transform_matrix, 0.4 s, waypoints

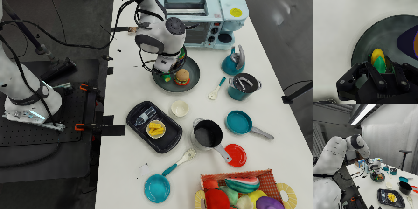R 546 162 29, -4 19 -98, 97 26 1, 42. Camera 459 -379 747, 4 45 -89, 100 -8 0
matrix: -0.253 0.967 -0.039 0.546 0.947 0.256 0.193 0.162 0.197 0.012 -0.980 0.029; gripper: 0.042

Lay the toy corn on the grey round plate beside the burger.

matrix: -0.241 0.969 -0.052 0.542 0.950 0.246 0.193 0.166 0.200 -0.003 -0.980 0.025; gripper: 0.059
